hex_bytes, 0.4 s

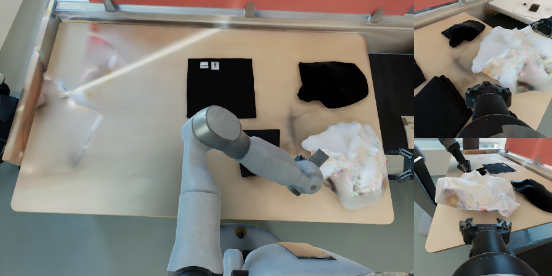R 703 1040 257, -68 70 21, 29 0 96, 91. L 410 1042 269, 38 84 38, 71 0 -70, 0. Camera 1092, 1 94 33, 100 -1 0

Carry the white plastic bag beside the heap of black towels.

77680387D8008008001D07A680989B7FC80E818FFF
